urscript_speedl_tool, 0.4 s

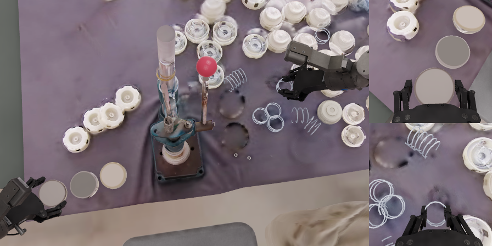R 254 989 351, -54 82 17, 29 0 96, 29. L -316 991 82, 52 68 51, 70 0 -71, 72. Camera 1011, 0 97 25, 100 0 0

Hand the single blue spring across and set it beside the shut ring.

speedl(in_tool([0.017, -0.019, -0.057, 0.07, 0.04, 0.04]), a=5) # right
rq_move(214) # right
speedl(in_tool([0.031, 0.011, -0.039, 0.00, 0.10, 0.03]), a=5) # left
rq_move(0) # left
